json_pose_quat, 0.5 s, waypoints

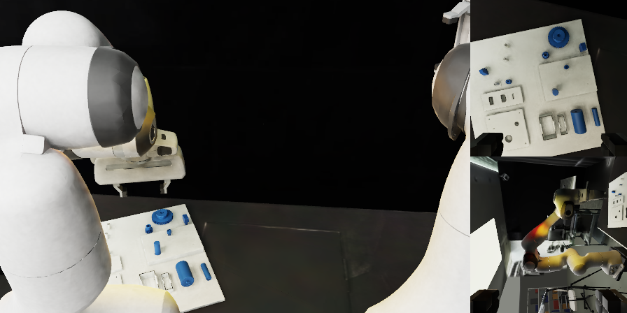R 402 -310 616, -40 91 -10, 4 -10 -99, 78. L 451 276 241, 2 0 -100, 18 -98 0, 78. Camera -387 31 880, 84 3 -54, 4 -100 0
{"right": {"position": [0.402, -0.310, 0.616], "rotation": [0.654, -0.727, -0.153, 0.140], "gripper": 0.078}, "left": {"position": [0.451, 0.276, 0.241], "rotation": [0.001, -0.996, -0.088, -0.008], "gripper": 0.078}}

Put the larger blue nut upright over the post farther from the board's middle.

{"right": {"position": [0.402, -0.310, 0.615], "rotation": [0.655, -0.727, -0.152, 0.140]}, "left": {"position": [0.565, 0.308, 0.104], "rotation": [0.002, -0.982, -0.188, 0.001]}}
